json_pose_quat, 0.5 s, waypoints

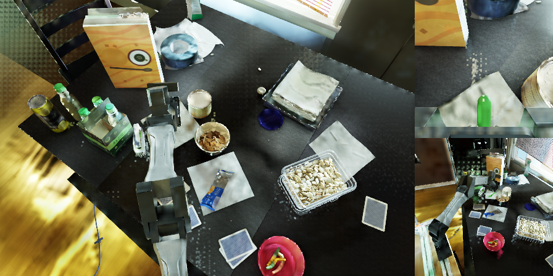R 598 298 19, 70 26 -67, 35 -94 0, 32. Camera 148 1 805, 46 17 -87, 31 -95 -1
{"arm": {"position": [0.598, 0.298, 0.019], "rotation": [0.071, -0.899, -0.162, -0.400], "gripper": 0.032}}

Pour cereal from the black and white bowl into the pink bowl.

{"arm": {"position": [0.578, 0.271, 0.095], "rotation": [0.073, -0.899, -0.162, -0.401]}}
